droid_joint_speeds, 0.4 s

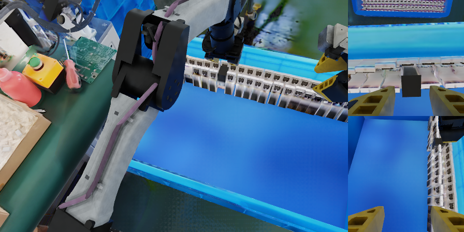R joints 0 128 97 -60 -45 -90, 419 -116 258, -1 70 -71, 100 0 -2, 45. L joints -14 159 135 -57 0 -9, 535 99 125, 15 -4 -99, -8 -100 3, 34. Camera 56 14 745, 40 25 -88, 28 -95 -14

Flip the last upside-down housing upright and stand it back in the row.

[0.00, 0.00, 0.00, 0.00, 0.00, 0.00, 0.52, 0.00, -0.02, -0.05, 0.04, 0.00, 0.02, 0.64]
